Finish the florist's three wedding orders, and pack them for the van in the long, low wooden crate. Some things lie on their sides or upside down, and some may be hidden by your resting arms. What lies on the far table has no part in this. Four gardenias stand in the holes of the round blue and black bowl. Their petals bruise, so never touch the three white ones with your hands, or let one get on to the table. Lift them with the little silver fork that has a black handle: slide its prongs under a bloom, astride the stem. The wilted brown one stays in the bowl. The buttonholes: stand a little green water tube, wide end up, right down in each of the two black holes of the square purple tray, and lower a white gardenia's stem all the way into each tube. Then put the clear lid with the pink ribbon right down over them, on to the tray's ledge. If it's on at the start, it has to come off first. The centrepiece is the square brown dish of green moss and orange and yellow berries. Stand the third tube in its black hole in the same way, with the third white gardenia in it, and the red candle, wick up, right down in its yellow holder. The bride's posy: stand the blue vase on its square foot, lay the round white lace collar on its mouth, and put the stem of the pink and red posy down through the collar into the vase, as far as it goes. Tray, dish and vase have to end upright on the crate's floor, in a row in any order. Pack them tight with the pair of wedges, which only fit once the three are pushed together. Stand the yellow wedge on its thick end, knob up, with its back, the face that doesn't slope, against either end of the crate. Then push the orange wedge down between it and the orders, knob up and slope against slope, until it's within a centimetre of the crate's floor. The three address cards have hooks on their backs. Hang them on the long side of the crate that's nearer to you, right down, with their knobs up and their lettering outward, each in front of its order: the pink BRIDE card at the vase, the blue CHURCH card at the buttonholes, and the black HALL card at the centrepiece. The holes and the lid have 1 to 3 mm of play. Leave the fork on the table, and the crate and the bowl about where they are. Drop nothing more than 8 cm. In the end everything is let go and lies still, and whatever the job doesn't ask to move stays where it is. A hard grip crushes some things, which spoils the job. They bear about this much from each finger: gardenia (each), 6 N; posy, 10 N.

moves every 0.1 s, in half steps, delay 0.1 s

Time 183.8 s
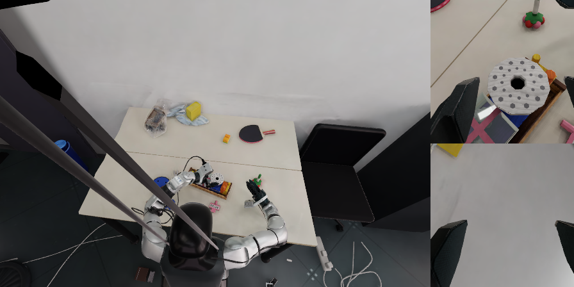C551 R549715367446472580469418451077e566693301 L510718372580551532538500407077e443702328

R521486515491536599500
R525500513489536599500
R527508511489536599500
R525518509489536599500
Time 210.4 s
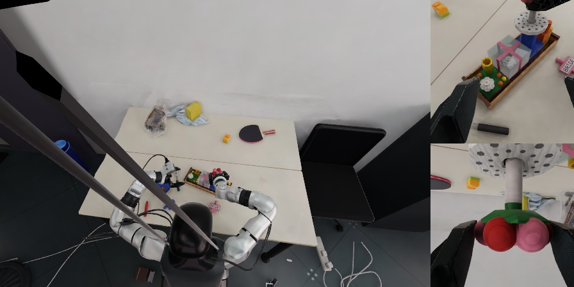C551 R510714376490556582401500487060e554673318 L469708366580550533538500407077e416692311

R502524498
R504524500
R504524500
R504524500
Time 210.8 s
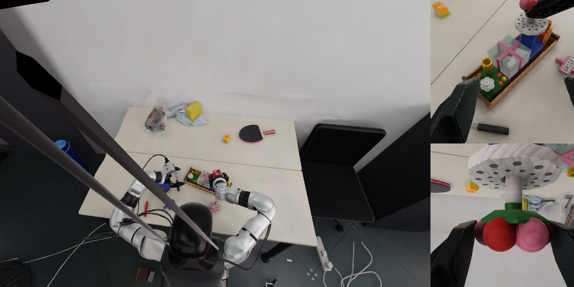C551 R510717376490556582401500487060e554675319 L469708366580550533538500407077e416692311

R504524498
R504524500
R502518500
R504518500
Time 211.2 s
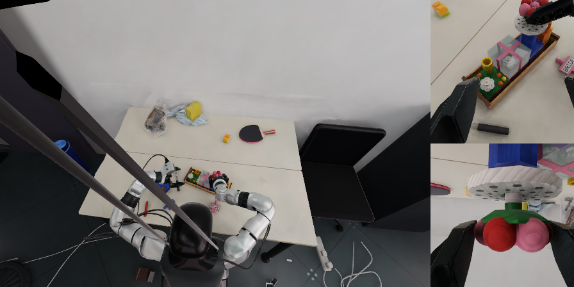C551 R510720376490556582401500487060e553677319 L469708366580550533538500407077e416692311

R504520498
R502518498
R502512498
R504508498
